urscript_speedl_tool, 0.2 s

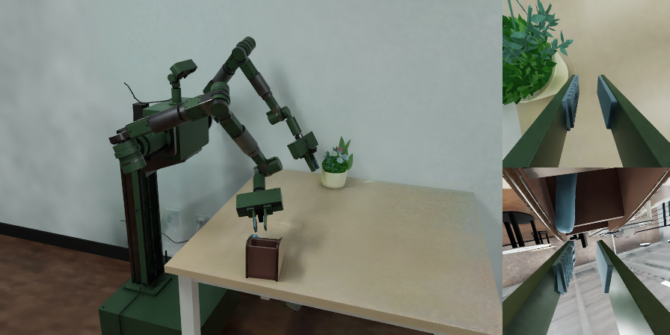R 28 681 1315, 0 29 -96, 98 -20 -6, 25. L 288 715 1959, 46 86 -22, -61 13 -78, 23. Camera 827, 0 34 94, 100 0 0

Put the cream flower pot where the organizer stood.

speedl(in_tool([-0.032, 0.011, 0.026, -0.11, 0.02, 0.02]), a=5) # right
rq_move(183) # right
speedl(in_tool([0.000, 0.000, 0.000, 0.00, 0.00, 0.00]), a=5) # left
rq_move(189) # left
